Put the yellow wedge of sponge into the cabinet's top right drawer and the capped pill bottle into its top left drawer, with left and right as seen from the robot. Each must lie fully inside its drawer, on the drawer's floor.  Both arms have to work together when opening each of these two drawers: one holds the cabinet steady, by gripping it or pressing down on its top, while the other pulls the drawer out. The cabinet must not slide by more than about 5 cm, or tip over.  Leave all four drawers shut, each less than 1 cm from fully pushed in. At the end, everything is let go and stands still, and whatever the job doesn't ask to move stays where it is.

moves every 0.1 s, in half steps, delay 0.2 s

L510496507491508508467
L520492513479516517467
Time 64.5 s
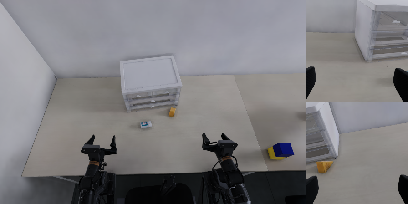C558 R582708332489532594598520505099 L442706330506523597600498494098

L527484521475524523481
L530482523473528525500
L533488526472530524500
L534494528472530524500
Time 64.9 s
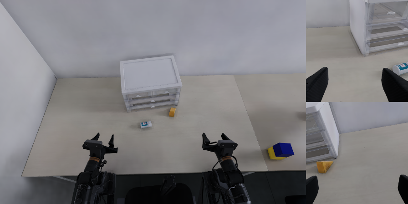C558 R582708332489532594598520505099 L445705332512534593599505485067

L536498532472532524500
L539500535473534522500
L544504538473536519500
L544506538474536518500
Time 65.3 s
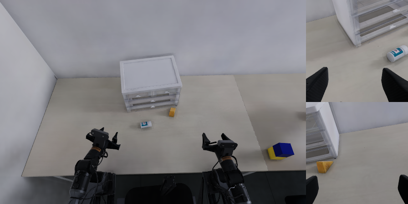C558 R582708332489532594598520505099 L450704336520551583593516468067

L545512540475536516500
L548518542475536516500
L554524541476538515500
L554528541476538515500
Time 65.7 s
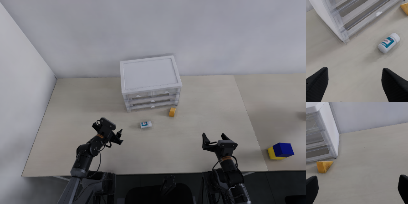C558 R582708332489532594598520505099 L456706343528566570583520448067

L558536539477538513500
L559540538476540512500
L560548536477540510500
L562552535477542510500
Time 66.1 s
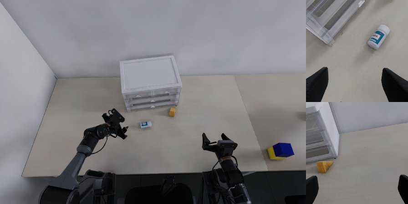C558 R582708332489532594598520505099 L464712350534578553568519429067

L562558530478542509500
L563560526480542507500
L548544516485530503500
L546546512486528502500
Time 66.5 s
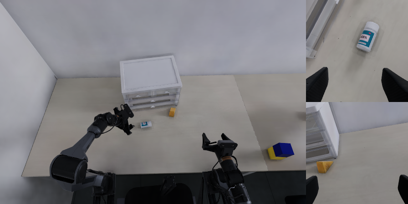C558 R582708332489532594598520505099 L473721356538586535549513414067

L546546510484526501500
L547548508484526501500
L533532503488518499500
L528526499490516500500
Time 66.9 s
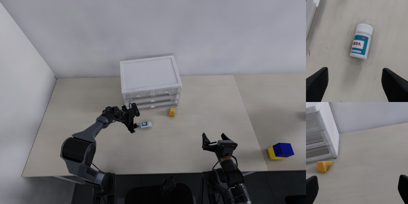C558 R582708332489532594598520505099 L479730360540589522535508407067

L527524498491514498500
L528524499491514498500
L525522497491514498500
L522518497491512498500
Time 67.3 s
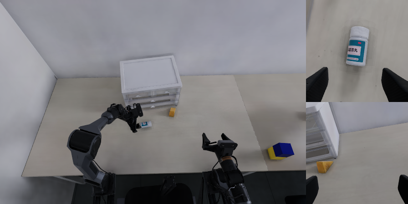C558 R582708332489532594598520505099 L483735361541590515527504404067

L521514496494510498500
L521514496494510498500
L521514496494508498500
L520514497494508498500
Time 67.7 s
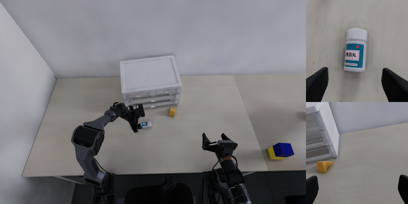C558 R582708332489532594598520505099 L485738361541591510521501402067

L516508495494506498500
L512504494494504498500
L510500493495504496500
L510500493
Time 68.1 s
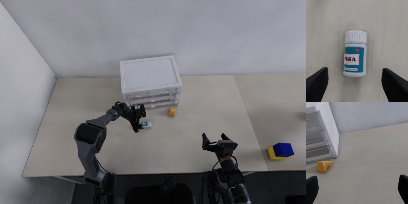C558 R582708332489532594598520505099 L486740362541591508518500402067

L510500493
L509500494
L506498495
L505500496
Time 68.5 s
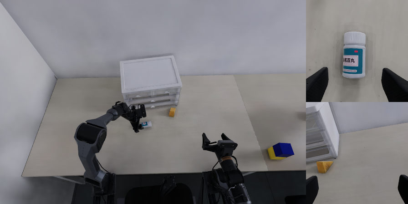C558 R582708332489532594598520505099 L487740361542591507517499402067

L504500498
hold
hold
hold
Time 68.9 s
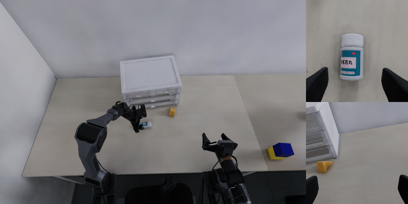C558 R582708332489532594598520505099 L487740361543590506517498401067

hold
L508518503
L514534505
L517540508
L513528510
L509522512
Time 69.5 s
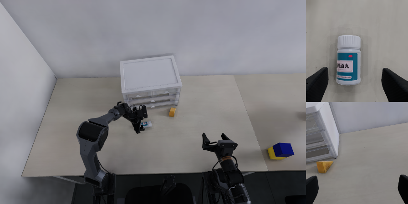C558 R582708332489532594598520505099 L489744360543590503516496401067

L507520513
L507522513
L506520512
L506516512
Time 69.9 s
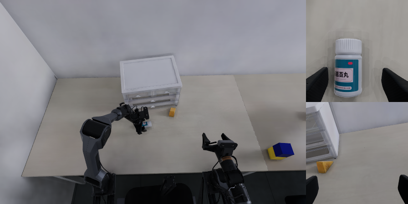C558 R582708332489532594598520505099 L491748360543590503516495401067

L506516512
L506516512
L504512511
L503506510
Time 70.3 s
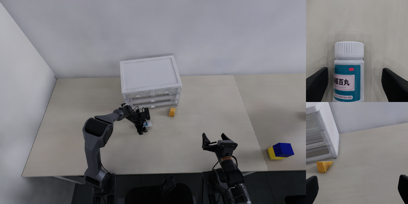C558 R582708332489532594598520505099 L492751361543590503516496401067

L500502510
L498500509
L498500509
L498500509
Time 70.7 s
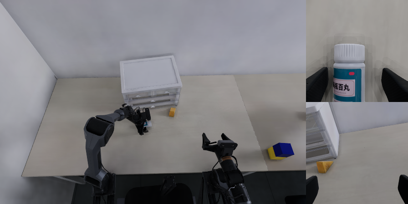C558 R582708332489532594598520505099 L493752361543590503516496401067

L497500508
L499500504
hold
hold
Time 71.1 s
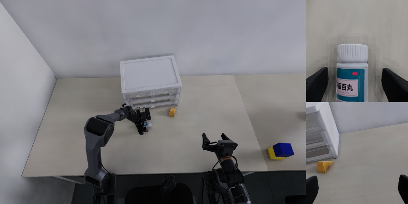C558 R582708332489532594598520505099 L493752362543590504516497401067

hold
hold
L500500500499500502460
L500500500499500502460
L500500500500500500460
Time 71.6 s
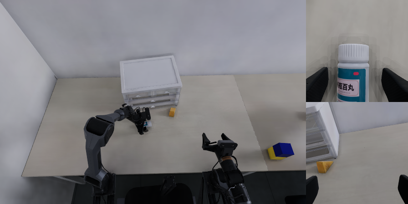C558 R582708332489532594598520505099 L493752362543590505516498401060

L498502499500502500465
L497502498500502500465
L498502496499500502465
L490482493499494502490
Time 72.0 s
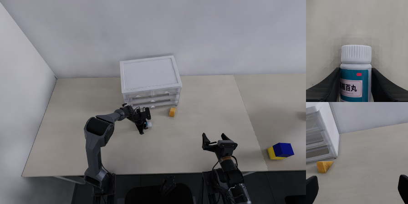C558 R582708332489532594598520505099 L493752362543590505516498401035

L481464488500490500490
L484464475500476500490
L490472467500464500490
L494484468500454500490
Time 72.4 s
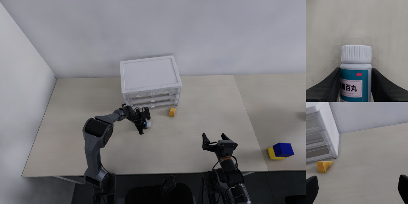C558 R582708332489532594598520505099 L492750361542591506520498402035

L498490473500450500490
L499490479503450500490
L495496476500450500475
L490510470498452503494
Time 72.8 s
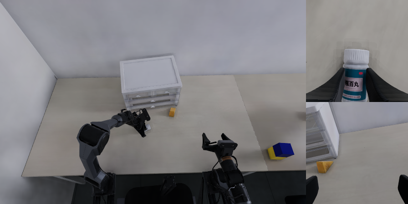C558 R582708332489532594598520505099 L492745357540590517543498410016

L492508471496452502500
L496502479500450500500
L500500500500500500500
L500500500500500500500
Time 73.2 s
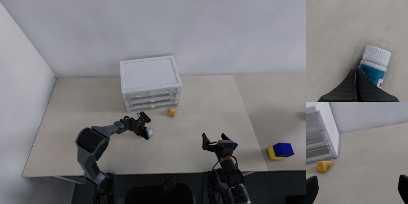C558 R582708332489532594598520505099 L491747352531592525566498425000

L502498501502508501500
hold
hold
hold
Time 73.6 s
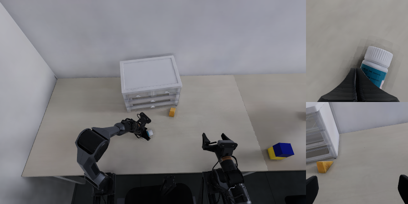C558 R582708332489532594598520505099 L491747352530592527568499426000

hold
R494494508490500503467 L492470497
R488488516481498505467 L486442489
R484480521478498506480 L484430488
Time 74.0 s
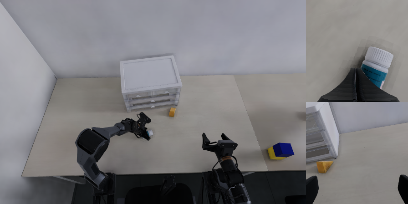C558 R582708332489532594598520505093 L491747352530592526568499427000

R482474527479498504500 L481422508504496498500
R478478529478500506500 L479422524506490495500
R478480529478500506500 L477422533508486493500
R474482533476502505500 L481420538509484494500
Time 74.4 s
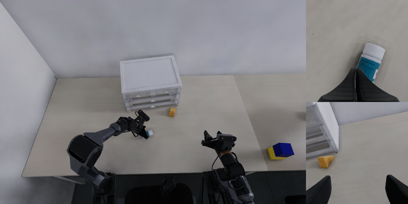C558 R580707335487544589597523503067 L489736351530592527568499427000

R475486536476504502500 L481420541511484496500
R474488541477504500500 L482418544512482494500
R486488532486504499500 L486438532509486494500
R482494537485504496500 L486438532509486494500
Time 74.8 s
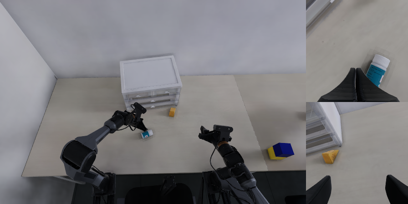C558 R575705340485556581596527499067 L486724358530589534574501433000

R473498542482504497500 L484432533509484494500
R465500552480506497500 L482420539512482494500
R474498541485504496500 L486434532511486496500
R471504541486504495500 L484436533511486496500
